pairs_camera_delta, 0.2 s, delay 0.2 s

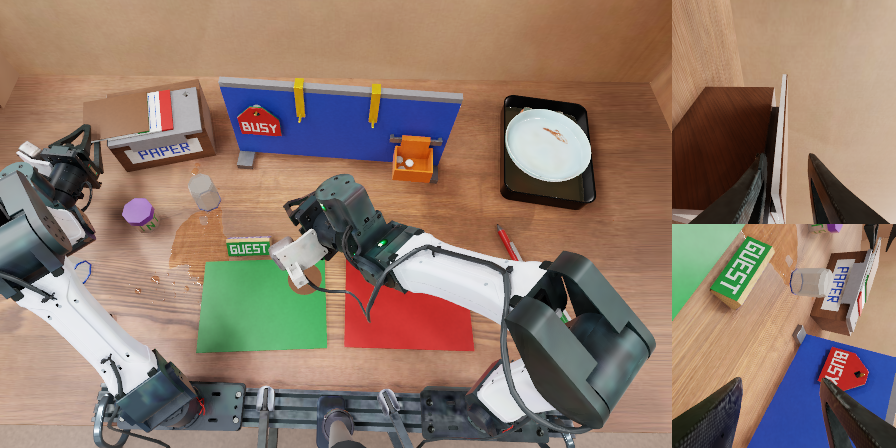R -66 -9 751, -63 -21 75, -43 -71 -56, 54. L -487 -173 845, 11 -86 49, 1 -49 -87, 30. Camera 799, 1 -45 -89

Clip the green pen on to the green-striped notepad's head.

R: position x=+0 y=+0 z=+0 rotation rx=+0.0 ry=+0.0 rz=-0.1 grip=+1 | L: position x=+0 y=-1 z=+0 rotation rx=+0.0 ry=-0.2 rz=-0.2 grip=-30
